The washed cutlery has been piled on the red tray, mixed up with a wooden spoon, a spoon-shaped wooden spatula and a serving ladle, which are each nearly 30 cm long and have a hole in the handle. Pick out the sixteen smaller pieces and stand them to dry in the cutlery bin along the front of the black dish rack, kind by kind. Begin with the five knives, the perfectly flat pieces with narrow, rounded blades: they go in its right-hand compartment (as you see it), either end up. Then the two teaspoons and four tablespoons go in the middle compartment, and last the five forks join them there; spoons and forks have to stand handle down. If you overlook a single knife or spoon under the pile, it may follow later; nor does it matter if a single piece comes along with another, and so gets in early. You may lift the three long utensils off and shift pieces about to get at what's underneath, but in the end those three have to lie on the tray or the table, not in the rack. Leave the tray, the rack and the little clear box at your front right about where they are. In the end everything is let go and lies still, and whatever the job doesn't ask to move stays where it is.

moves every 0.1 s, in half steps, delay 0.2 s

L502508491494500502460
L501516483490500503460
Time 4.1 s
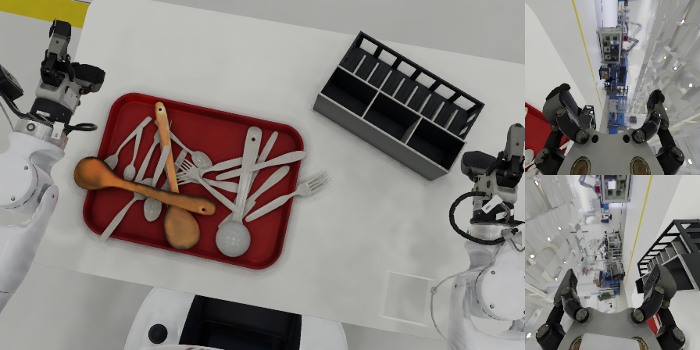C580 R591692300518509598500600491121e565676160 L426687338527510596503400509114e387669200

L503530466482502503460
L504542455474504503460
L504544449472504504468
L504544449473502506482
L505546446473502506495
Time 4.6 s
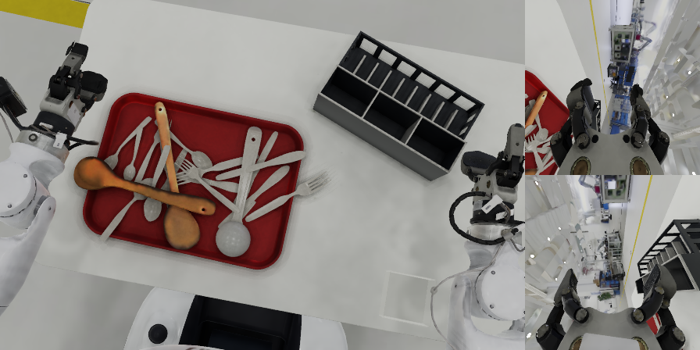C580 R591692300518509598500600491121e565676160 L427696330528527592506404526050e385667196

L505544446473504506500
L504546449471504506500
L504544449471502506500
L506544448472502504500
L508544448472504504500
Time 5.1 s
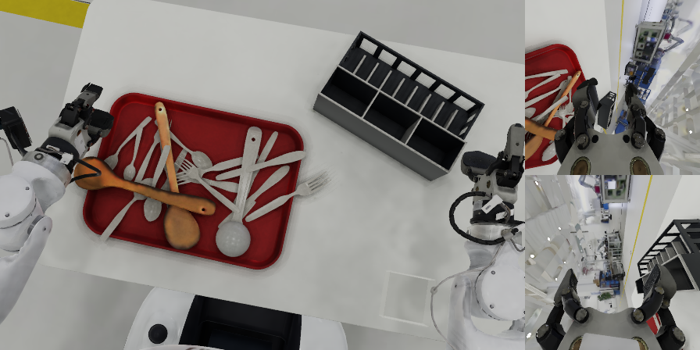C580 R591692300518509598500600491121e565676160 L428709315528554580512416553046e382664191

L505546446471504506500
L506544448473504506500
L507544450472504504500
L506544448470502504500
L506538457471502506500
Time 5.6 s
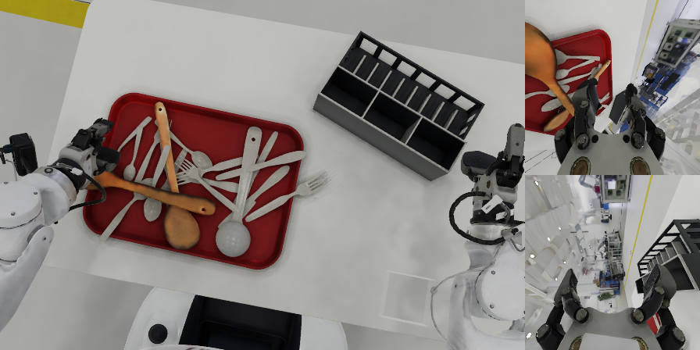C580 R591692300518509598500600491121e565676160 L429720303527572564517431571046e381663191

L509530466472504504500e489500526
L505522476474504503500e484500538
L498520480473504508500
L501516483473502506500
L502514487473504506500
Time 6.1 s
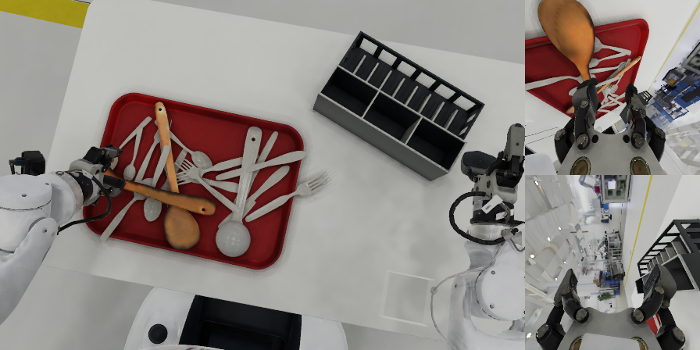C580 R591692300518509598500600491121e565676160 L430729293525588541521454586046e378662198

L497514488474506510500e442452596
L497512490474506510500
L495506497485504506500
L498504499485502504500e485472556
L499510490474502505500e482462576
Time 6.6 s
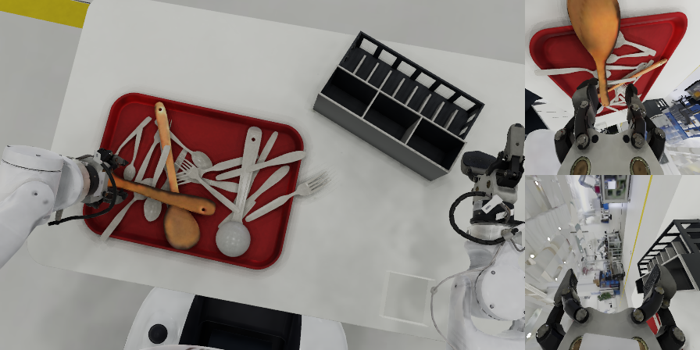C580 R591692300518509598500600491121e565676160 L431732290521596520525475593046e369655216

L492504502485504506500
L495504504487504506500
L499508490476502505500
L497506497481502506500e499468563
L493502504489502505500
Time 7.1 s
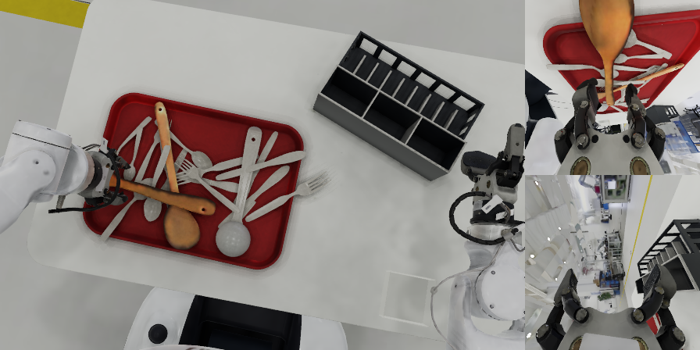C580 R591692300518509598500600491121e565676160 L432734286519598500527495596046e368650228

L495502504495502504500
Le499492511
hold
hold
hold
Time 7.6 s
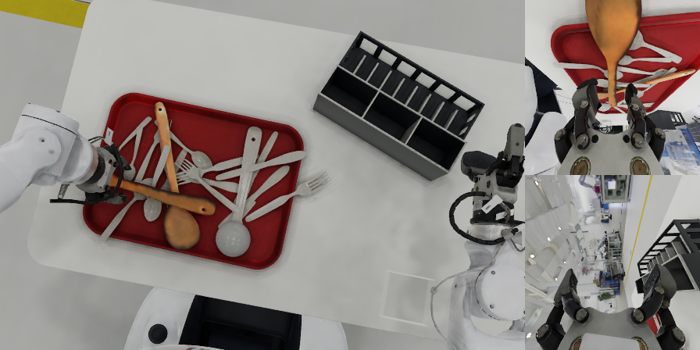C580 R591692300518509598500600491121e565676160 L431734286516599495528500596046e368646235

hold
hold
L505508494
L510514493
L518528491499502498500
L521538488e510500520
